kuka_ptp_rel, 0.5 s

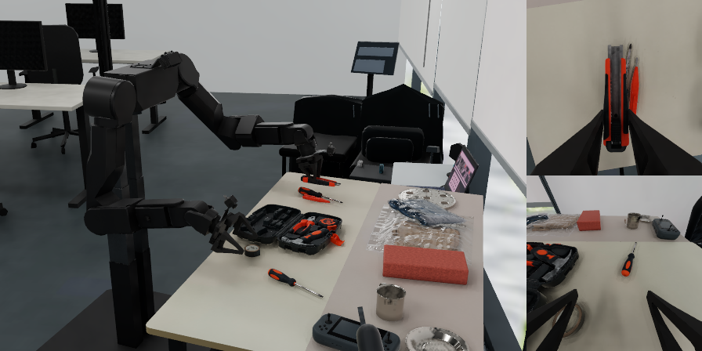R joints 4 4 -2 -104 -4 0 33, 442 -233 74, 92 -1 -39, -1 -100 1, 99. L joints 25 -37 -19 86 42 6 -80, 480 350 73, 32 -6 -95, -11 -99 2, 35. Camera 998 -1598 813, -33 88 -34, 94 35 0

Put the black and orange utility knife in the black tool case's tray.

L: PTP_REL {A1 1.51, A2 -2.92, A3 -9.03, A4 4.79, A5 6.30, A6 -10.84, A7 1.86}
L: GRIP(20.6)
